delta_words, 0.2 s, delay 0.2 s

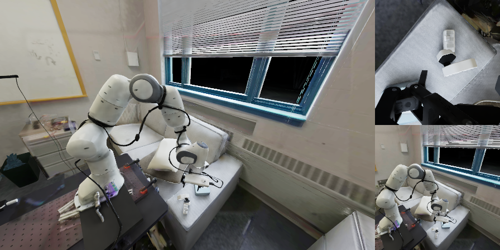R 54 717 511, -12 99 -7, -99 -11 13, 87. Camera 996, 2 44 90, 100 -4 0

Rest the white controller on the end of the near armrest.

R left 6 up 3 near 3 ccw 1 close 1
